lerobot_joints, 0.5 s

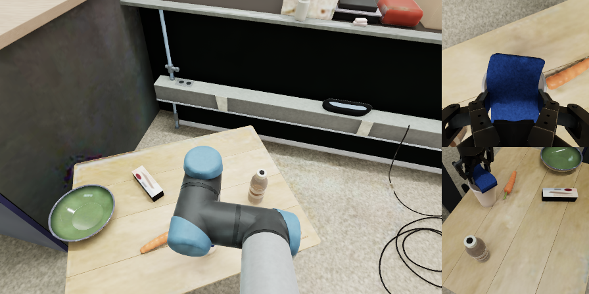R joints -190 -91 119 -118 -90 -186, 455 56 161, 0 1 -100, 7 100 1, 58. Camera 163 40 825, 66 -4 -75, -3 -100 3
{"j1.pos": -190.1, "j2.pos": -90.9, "j3.pos": 119.3, "j4.pos": -118.5, "j5.pos": -89.9, "j6.pos": -186.1, "grip.pos": 69}

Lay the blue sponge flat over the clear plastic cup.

{"j1.pos": -190.0, "j2.pos": -90.3, "j3.pos": 119.9, "j4.pos": -119.7, "j5.pos": -89.9, "j6.pos": -186.0, "grip.pos": 100}
